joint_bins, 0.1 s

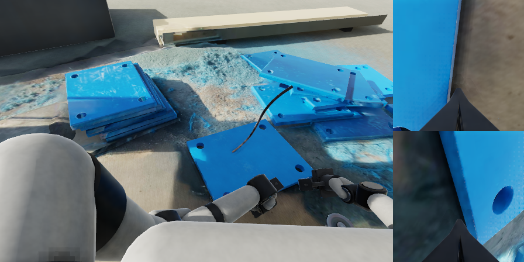R joints 0 45 -8 -68 -53 -21 -23, 481 -419 29, 52 9 -85, 84 11 53, 0. L joints 1 -10 -56 -72 -14 66 -4, 375 -157 30, 22 -18 -96, -85 -51 -10, 0. Torso joints 16. Base. Camera 61 60 739, 69 0 -72, 3 -100 3

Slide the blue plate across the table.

128 128 128 129 128 128 128 0 128 128 128 128 128 128 128 0 128 128 128 128
